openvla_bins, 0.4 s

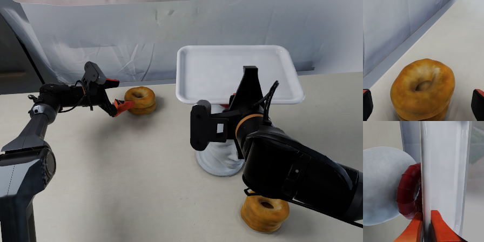R 111 -38 533, 2 -39 92, -1 -92 -39, 8. L -184 -86 864, 75 -13 65, 55 66 -51, 99. Camera 727, 0 -61 -79

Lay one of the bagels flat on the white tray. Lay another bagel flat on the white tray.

131 134 137 129 126 132 0 129 127 127 128 128 128 255
